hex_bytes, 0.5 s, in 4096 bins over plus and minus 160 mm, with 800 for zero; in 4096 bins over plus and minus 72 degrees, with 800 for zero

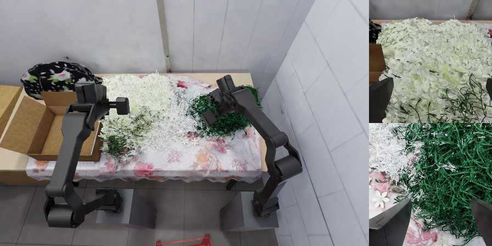R 127 783 484, -23 92 33, 81 -1 58, 55. L -310 664 471, 3 65 76, 100 -1 -3, 86. Camera 955, -2 87 49, 100 2 0

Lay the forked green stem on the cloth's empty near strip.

8217AF87981E7E27CC65B800800800800800800000
